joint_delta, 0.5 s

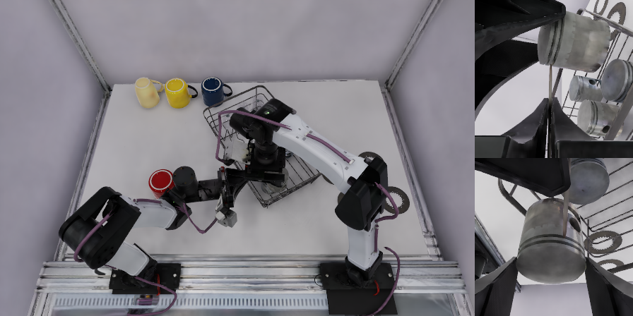R joints 47 111 112 -91 0 -37, 239 -78 189, -1 -1 -100, 99 -10 -1, 59. L joints -37 86 21 64 45 75, 240 -3 179, 12 -99 -1, -28 -2 -96, 2. Camera -156 7 954, 51 3 -86, 0 -100 -3

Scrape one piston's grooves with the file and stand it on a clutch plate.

R467499501503501763459 L485500502501505491498
